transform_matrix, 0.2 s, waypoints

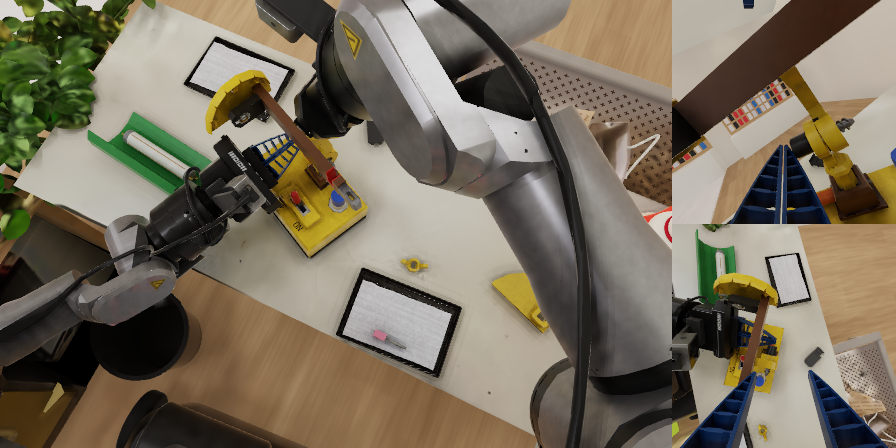R 498 -50 269, 24 37 -90, 94 -30 13, 51. L 509 3 123, 83 -52 18, -38 -78 -50, 1. Camera 228 -157 758, 27 10 -96, 35 -94 0
right matrix: 0.224 0.944 0.244 0.498 0.877 -0.304 0.372 -0.050 0.425 0.131 -0.896 0.269; gripper: 0.051
left matrix: -0.398 -0.381 0.835 0.509 -0.348 -0.779 -0.521 0.003 0.849 -0.498 0.178 0.123; gripper: 0.001

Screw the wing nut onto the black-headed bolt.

right matrix: -0.084 0.976 0.201 0.515 0.950 0.018 0.310 -0.076 0.299 0.217 -0.929 0.280; gripper: 0.056
left matrix: -0.399 -0.381 0.834 0.509 -0.349 -0.778 -0.523 0.003 0.848 -0.500 0.178 0.122; gripper: 0.002
